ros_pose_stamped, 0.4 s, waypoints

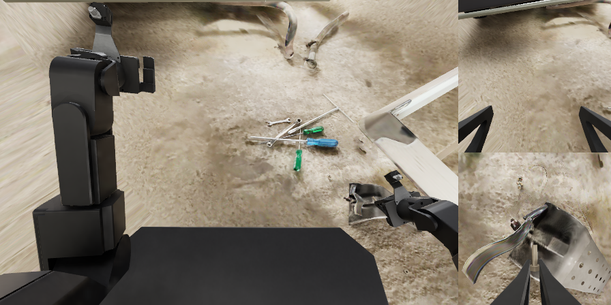R 389 -434 133, 42 5 -91, 32 -94 10, 9. L 605 255 450, 83 6 -55, -1 -99 -13, 99. Base. Camera 220 27 756, 49 0 -87, 0 -100 0
right_pose: {position: {x: 0.3885, y: -0.4340, z: 0.1333}, orientation: {x: 0.961, y: 0.172, z: 0.215, w: 0.012}}
right_gripper: {position: 0.0095}
left_pose: {position: {x: 0.6054, y: 0.2545, z: 0.4496}, orientation: {x: -0.879, y: 0.038, z: -0.472, w: 0.055}}
left_gripper: {position: 0.0990}
base: {forward: 0.0000, left: 0.0000, turn_left: 0.000}

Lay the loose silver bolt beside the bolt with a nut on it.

right_pose: {position: {x: 0.4293, y: -0.4059, z: 0.1302}, orientation: {x: 0.956, y: 0.196, z: 0.217, w: 0.006}}
right_gripper: {position: 0.0000}
left_pose: {position: {x: 0.6055, y: 0.2545, z: 0.4494}, orientation: {x: -0.878, y: 0.038, z: -0.473, w: 0.055}}
